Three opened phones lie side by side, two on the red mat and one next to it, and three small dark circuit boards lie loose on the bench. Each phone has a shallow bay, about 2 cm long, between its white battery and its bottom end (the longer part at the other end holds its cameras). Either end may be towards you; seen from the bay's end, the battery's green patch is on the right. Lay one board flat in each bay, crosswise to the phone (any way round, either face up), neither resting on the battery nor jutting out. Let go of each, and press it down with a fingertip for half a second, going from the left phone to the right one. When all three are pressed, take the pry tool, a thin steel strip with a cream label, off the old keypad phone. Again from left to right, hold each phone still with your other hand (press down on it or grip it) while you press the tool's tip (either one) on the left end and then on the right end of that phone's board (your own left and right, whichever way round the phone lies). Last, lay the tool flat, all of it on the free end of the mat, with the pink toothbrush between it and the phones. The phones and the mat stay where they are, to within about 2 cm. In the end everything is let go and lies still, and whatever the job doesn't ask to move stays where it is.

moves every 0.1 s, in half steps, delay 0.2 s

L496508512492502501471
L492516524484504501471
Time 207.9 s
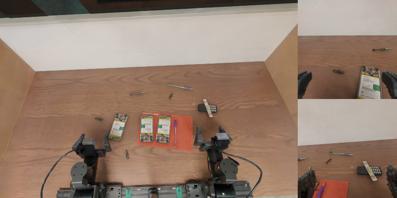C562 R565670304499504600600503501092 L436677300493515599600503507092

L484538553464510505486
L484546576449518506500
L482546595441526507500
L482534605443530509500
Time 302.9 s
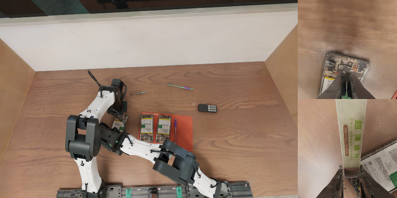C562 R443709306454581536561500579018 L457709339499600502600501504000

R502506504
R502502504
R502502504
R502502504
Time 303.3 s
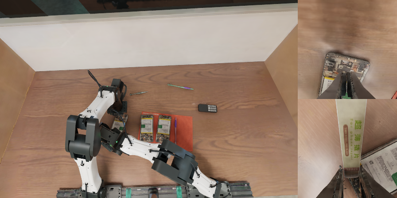C562 R443711306455582536561500579018 L457709339499600502600501504000

hold
hold
hold
hold
hold
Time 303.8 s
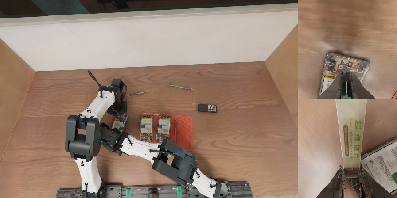C562 R443711306455582536562500578018 L457709339499600502600501504000

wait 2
R500502497
R500502497
R500502497
R501502498 L498506499
L500512497497500500500
R501504498 L499524492492500501500
R501506498 L497534490489500501500
R504514498500500497490 L499532492490500503500
R507522498499500494490 L499526494493500502500
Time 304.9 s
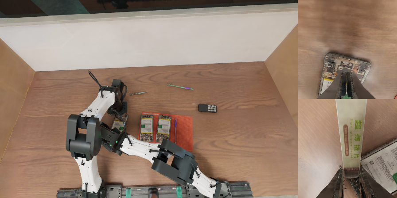C562 R443711306454581536563501578018 L456713338499600499600501504000

R508526496498502493490 L500516497
R510524497498500493490 L498514496496500502500
R508520499 L499514494
R508520499 L500514497
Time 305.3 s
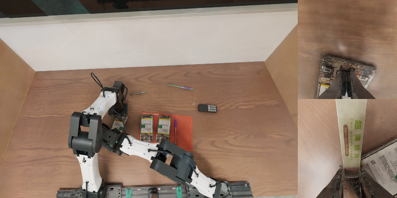C562 R443714306456583535563500578018 L456715337498600497600502504000

R508524496498500493490 L500514497
R511528496496500492490 L500514497
R514532495496500492490 L500514497
R514532495496500492490 L500514497
